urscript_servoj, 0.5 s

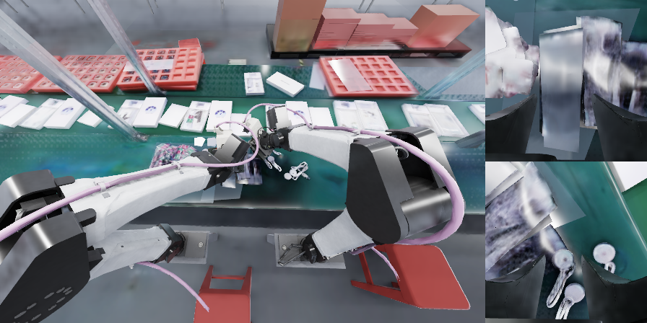R joints 18 105 61 -15 -22 -34, 370 -60 39, 33 51 -79, 85 -53 2, 46. L joints -39 88 46 -17 -26 -39, 290 66 56, 63 6 -77, 11 -99 2, 71. Camera 53 -1 571, 45 1 -90, 3 -100 0
servoj([0.3155, 1.8350, 1.0684, -0.2649, -0.3899, -0.5939]) # right
rq_move(121) # right
servoj([-0.6851, 1.5395, 0.7995, -0.2986, -0.4609, -0.6751]) # left
rq_move(46) # left

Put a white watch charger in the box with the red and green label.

servoj([0.3138, 1.8771, 1.0638, -0.2608, -0.3720, -0.5727]) # right
rq_move(124) # right
servoj([-0.6827, 1.5731, 0.7992, -0.2969, -0.4618, -0.6715]) # left
rq_move(43) # left
